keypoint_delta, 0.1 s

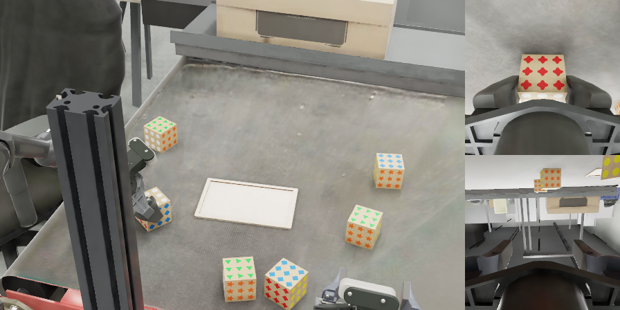R 218 763 704, 26 5 96, -97 -3 26, 86. L -173 874 1016, 45 84 32, -59 1 81, 55. Camera 913, 0 59 81, 100 0 0

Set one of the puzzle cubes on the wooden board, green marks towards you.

L502465499530498466483495535
